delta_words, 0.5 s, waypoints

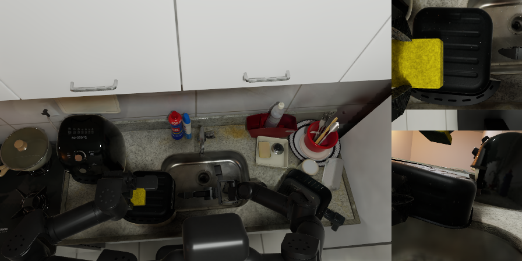R -76 1327 280, -98 21 -3, 20 96 20, 0. L -263 1175 246, 0 100 -2, 3 -2 -100, 65. Camera 1377, 0 91 42, 100 0 0

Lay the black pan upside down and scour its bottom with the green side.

R left 2 up 4 away 1 tipaway 1 L left 2 up 6 near 10 tipaway 0 close 11
